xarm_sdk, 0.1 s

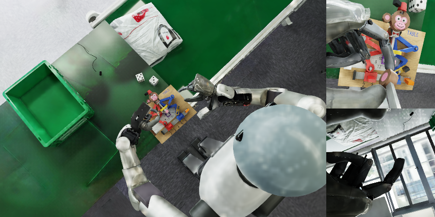R 357 -59 279, 53 69 -49, 62 8 78, 55, tips 96 90 104, 39 161 136, 15 103 70, -4 109 76, -20 105 68. L 385 86 212, -59 -75 -30, -76 40 51, 21, tips 93 -109 96, 40 -138 132, 15 -102 70, -3 -112 70, -17 -107 70. Camera 246 168 1236, 14 -12 -98, -68 -73 -1
right.set_servo_cartesian([357.1, -59.1, 279.0, 121.9, -22.6, 128.9])
right.set_gripper_position(523)
right.move_thumb(95.7, 89.5, 104.3)
right.move_index(39.5, 161.0, 136.3)
right.move_middle(14.9, 103.5, 69.9)
right.move_ring(-3.6, 109.0, 76.3)
right.move_little(-19.6, 104.7, 68.3)
left.set_servo_cartesian([385.3, 85.7, 211.8, 120.4, -54.0, -63.9])
left.set_gripper_position(200)
left.move_thumb(92.7, -108.6, 95.7)
left.move_index(40.2, -137.7, 131.6)
left.move_middle(15.2, -101.5, 69.9)
left.move_ring(-2.7, -111.9, 70.1)
left.move_little(-17.1, -106.9, 70.0)

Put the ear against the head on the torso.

right.set_servo_cartesian([357.1, -59.2, 278.9, 122.0, -22.6, 128.9])
right.set_gripper_position(556)
right.move_thumb(95.5, 90.0, 104.4)
right.move_index(39.5, 160.6, 136.3)
left.set_servo_cartesian([384.5, 57.7, 223.4, 111.3, -57.0, -56.3])
left.set_gripper_position(0)
left.move_thumb(93.1, -107.8, 95.9)
left.move_middle(15.2, -101.5, 70.0)
